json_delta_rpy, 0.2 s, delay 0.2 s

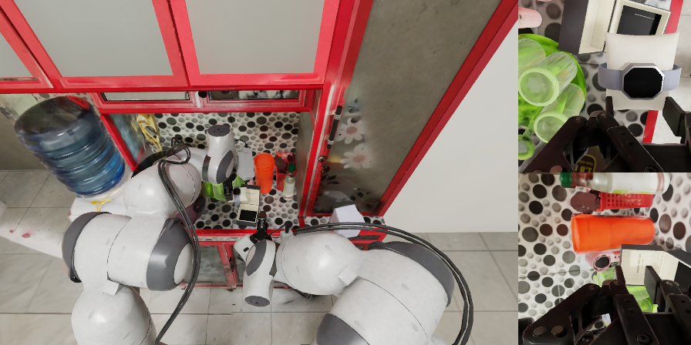R 463 -28 188, 94 -6 -33, -33 3 -94, 26. L 577 103 183, 1 0 -100, -100 -8 -1, 53. Camera -43 -24 1075, 63 1 -78, -1 -100 -1

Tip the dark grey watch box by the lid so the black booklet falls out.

{"right": {"position": {"x": 18.1, "y": 6.1, "z": -4.9}, "rotation": {"roll": 0.3, "pitch": 0.0, "yaw": 0.5}}, "left": {"position": {"x": 1.6, "y": 10.4, "z": 11.7}, "rotation": {"roll": 0.0, "pitch": -0.3, "yaw": 3.4}, "grip": 0.16}}
